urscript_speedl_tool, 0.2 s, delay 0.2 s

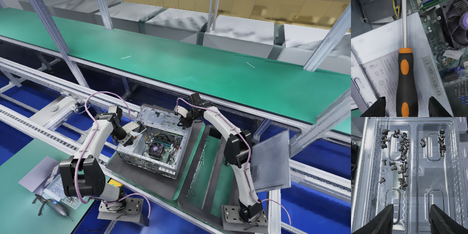R 32 717 559, -60 78 18, 31 2 95, 36. L -257 711 422, 15 97 16, 77 -1 -64, 42. Camera 890, 1 77 64, 100 -1 0

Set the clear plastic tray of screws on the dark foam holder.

speedl(in_tool([-0.007, -0.001, 0.014, 0.00, 0.00, 0.00]), a=5) # right
rq_move(152) # right
speedl(in_tool([-0.002, -0.001, 0.002, 0.00, 0.00, 0.00]), a=5) # left
rq_move(135) # left
